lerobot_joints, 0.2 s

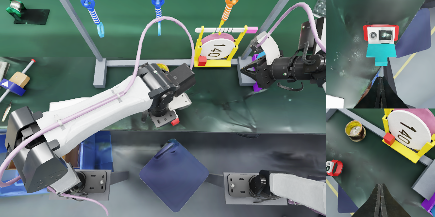R joints -3 85 71 -51 -33 -33, 343 -236 204, 38 53 -76, 65 -74 -19, 0. L joints -53 109 90 -71 1 9, 218 26 121, -1 0 -100, -87 -49 1, 0. Camera 55 3 715, 30 2 -95, 2 -100 -2
{"right_j1.pos": -3.1, "right_j2.pos": 84.6, "right_j3.pos": 70.9, "right_j4.pos": -51.3, "right_j5.pos": -33.2, "right_j6.pos": -32.8, "right_grip.pos": 0, "left_j1.pos": -52.6, "left_j2.pos": 109.3, "left_j3.pos": 90.1, "left_j4.pos": -70.9, "left_j5.pos": 0.5, "left_j6.pos": 8.7, "left_grip.pos": 0}

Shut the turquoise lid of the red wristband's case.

{"right_j1.pos": -3.1, "right_j2.pos": 84.6, "right_j3.pos": 70.9, "right_j4.pos": -51.3, "right_j5.pos": -33.2, "right_j6.pos": -32.8, "right_grip.pos": 0, "left_j1.pos": -52.9, "left_j2.pos": 109.7, "left_j3.pos": 87.4, "left_j4.pos": -67.6, "left_j5.pos": 0.0, "left_j6.pos": 8.5, "left_grip.pos": 0}
